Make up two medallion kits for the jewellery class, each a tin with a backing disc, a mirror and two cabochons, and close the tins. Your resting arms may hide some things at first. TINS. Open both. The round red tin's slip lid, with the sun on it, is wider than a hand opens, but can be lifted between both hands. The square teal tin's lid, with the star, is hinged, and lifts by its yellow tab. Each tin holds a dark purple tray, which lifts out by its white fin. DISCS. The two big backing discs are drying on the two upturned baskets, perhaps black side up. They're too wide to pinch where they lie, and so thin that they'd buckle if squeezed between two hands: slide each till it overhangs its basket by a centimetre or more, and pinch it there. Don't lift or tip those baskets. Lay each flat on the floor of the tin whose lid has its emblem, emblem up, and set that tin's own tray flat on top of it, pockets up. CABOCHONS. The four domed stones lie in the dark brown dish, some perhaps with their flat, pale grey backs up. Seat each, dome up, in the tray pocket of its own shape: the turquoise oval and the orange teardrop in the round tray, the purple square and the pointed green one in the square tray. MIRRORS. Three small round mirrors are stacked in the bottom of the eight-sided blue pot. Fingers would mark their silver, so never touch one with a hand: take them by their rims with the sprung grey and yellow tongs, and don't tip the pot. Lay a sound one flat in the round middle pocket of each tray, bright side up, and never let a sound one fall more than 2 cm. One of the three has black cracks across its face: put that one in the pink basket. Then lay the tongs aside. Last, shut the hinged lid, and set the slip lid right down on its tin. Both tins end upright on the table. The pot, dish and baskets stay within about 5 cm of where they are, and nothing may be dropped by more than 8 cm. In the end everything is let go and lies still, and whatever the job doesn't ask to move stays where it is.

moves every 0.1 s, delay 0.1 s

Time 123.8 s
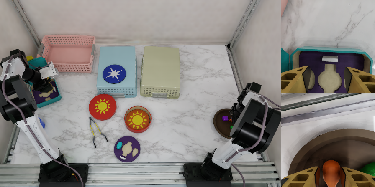C559 R623733353523597504484508402027 L393727395533592520541505409042

hold
hold
R501500499500500500473
R501500500500500500473
R501500500500500500481
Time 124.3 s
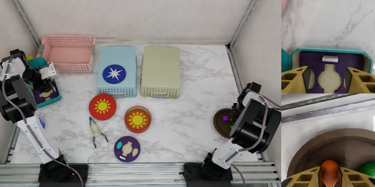C559 R623733353523597504484508402021 L393727395533592520541505409042

R501500500500500500481
R501500500500500500481
R501496500501500499490
R501492500502500498490
R501486500505500496490
R501479500507500495490
R500473499509501494490
R499474496509501494490
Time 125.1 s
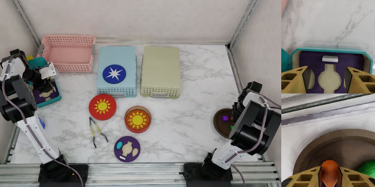C559 R624730354525596508485512402021 L393727395533592520541505409042

R479485505505496498490
R461494515501491501490
R446499524499486502490
R443498526500487502490
